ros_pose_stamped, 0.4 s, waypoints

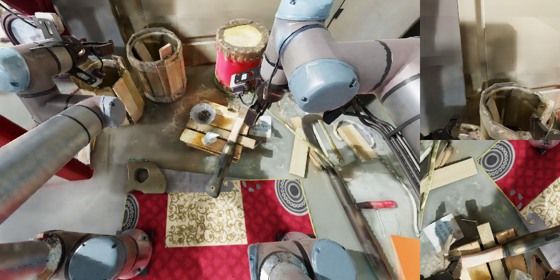R 390 -132 307, 1 1 -100, -78 63 0, 88. L 619 383 391, 90 -11 -42, -13 -99 0, 88. Camera 76 7 764, 45 2 -89, 1 -100 -1
right_pose: {position: {x: 0.3900, y: -0.1319, z: 0.3069}, orientation: {x: -0.432, y: 0.902, z: 0.004, w: 0.006}}
right_gripper: {position: 0.0875}
left_pose: {position: {x: 0.6193, y: 0.3826, z: 0.3910}, orientation: {x: 0.842, y: -0.054, z: 0.536, w: 0.032}}
left_gripper: {position: 0.0876}

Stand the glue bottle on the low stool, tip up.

finished: true
